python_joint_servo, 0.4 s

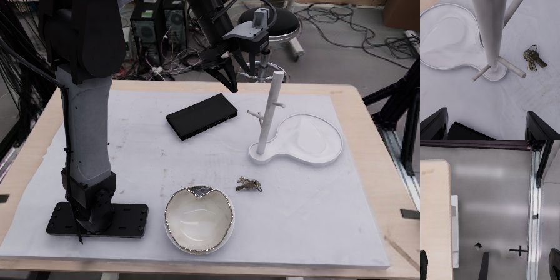R joints -13 77 99 -84 -6 -10, 273 -446 318, 47 0 -88, -2 -100 -1, 98. L joints -35 110 106 -84 36 91, 242 108 206, -32 -49 -81, -81 59 -4, 64. Camera -223 165 563, 63 1 -77, 3 -100 1
right.servo_j([-0.227, 1.343, 1.723, -1.470, -0.103, -0.179])
right.gripper.move(0.098)
left.servo_j([-0.616, 1.922, 1.853, -1.471, 0.626, 1.583])
left.gripper.move(0.064)

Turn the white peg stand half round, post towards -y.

left.servo_j([-0.611, 1.938, 1.864, -1.525, 0.744, 1.616])
left.gripper.move(0.065)
